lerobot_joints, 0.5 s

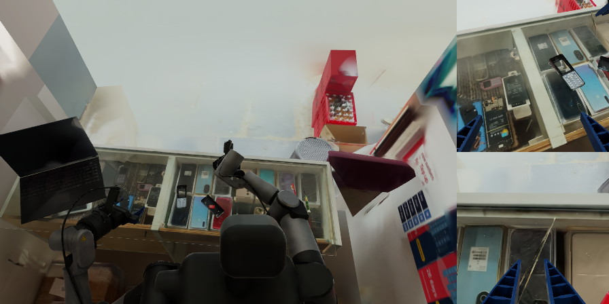R joints -84 -13 54 -50 141 -71 148, 585 36 48, 54 5 -84, -1 -100 -7, 24. L joints 18 51 53 -121 -85 -78 -67, 332 409 177, 72 -33 -61, -38 -92 5, 101. Camera -126 23 1207, 57 0 -82, 0 -100 0
{"right_j1.pos": -83.7, "right_j2.pos": -12.6, "right_j3.pos": 53.9, "right_j4.pos": -50.0, "right_j5.pos": 140.5, "right_j6.pos": -70.6, "right_j7.pos": 147.9, "right_grip.pos": 24, "left_j1.pos": 17.8, "left_j2.pos": 50.6, "left_j3.pos": 53.3, "left_j4.pos": -121.1, "left_j5.pos": -85.3, "left_j6.pos": -78.2, "left_j7.pos": -66.5, "left_grip.pos": 100}

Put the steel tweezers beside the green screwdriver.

{"right_j1.pos": -82.9, "right_j2.pos": -11.9, "right_j3.pos": 52.9, "right_j4.pos": -49.9, "right_j5.pos": 141.6, "right_j6.pos": -70.7, "right_j7.pos": 148.9, "right_grip.pos": 23, "left_j1.pos": 17.8, "left_j2.pos": 50.6, "left_j3.pos": 53.3, "left_j4.pos": -121.1, "left_j5.pos": -85.3, "left_j6.pos": -78.2, "left_j7.pos": -66.5, "left_grip.pos": 100}
